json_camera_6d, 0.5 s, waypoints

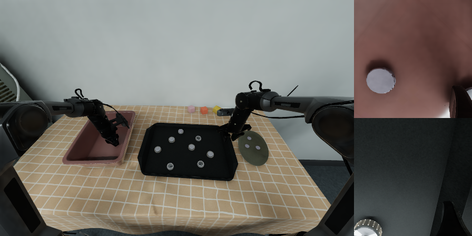R 243 95 602, 0 71 70, 100 -7 7, 32. L -300 117 627, 4 69 72, 67 51 -53, 18. Camera 534, 0 -73 -68
{"right": {"position": [0.243, 0.095, 0.602], "rotation": [-0.098, -0.699, 0.709, 0.995, -0.068, 0.071], "gripper": 0.032}, "left": {"position": [-0.300, 0.117, 0.627], "rotation": [0.739, -0.506, 0.446, 0.673, 0.512, -0.534], "gripper": 0.018}}

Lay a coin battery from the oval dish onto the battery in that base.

{"right": {"position": [0.327, 0.106, 0.591], "rotation": [0.190, -0.698, 0.691, 0.982, 0.129, -0.140], "gripper": 0.031}, "left": {"position": [-0.303, 0.097, 0.609], "rotation": [0.740, -0.504, 0.446, 0.672, 0.511, -0.536], "gripper": 0.012}}
